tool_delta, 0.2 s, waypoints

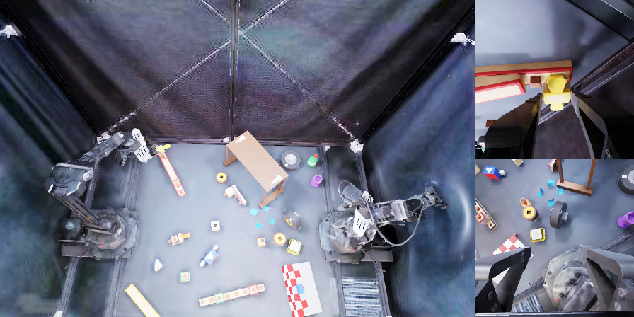R 373 991 248, -52 85 12, 49 17 85, 61. L -321 1191 592, 44 87 22, -48 1 88, 30. Camera 1245, 3 91 42, 100 -3 0

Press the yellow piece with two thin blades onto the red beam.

R500500500500500500500 L499505497498499499487
